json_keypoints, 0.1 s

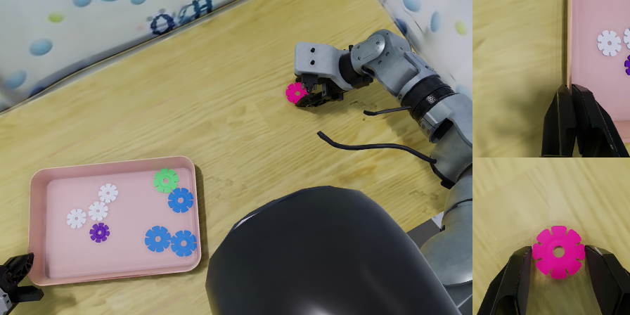R 338 -182 14, 26 53 -81, 89 -46 -2, 40. L 242 322 43, 50 -33 -80, -30 -93 19, 3. Camera 87 48 713, 25 -11 -96, -39 -92 0
{"right": {"points": [306.8, -244.8, 111.1, 311.2, -167.9, 14.3, 364.6, -195.7, 13.4]}, "left": {"points": [181.9, 360.6, 139.4, 238.4, 310.9, 45.2, 245.3, 332.3, 40.8]}}

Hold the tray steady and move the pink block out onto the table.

{"right": {"points": [306.1, -249.0, 108.2, 304.1, -170.0, 10.7, 369.3, -204.1, 9.5]}, "left": {"points": [182.0, 360.6, 139.4, 238.9, 312.2, 45.0, 244.9, 330.9, 41.1]}}
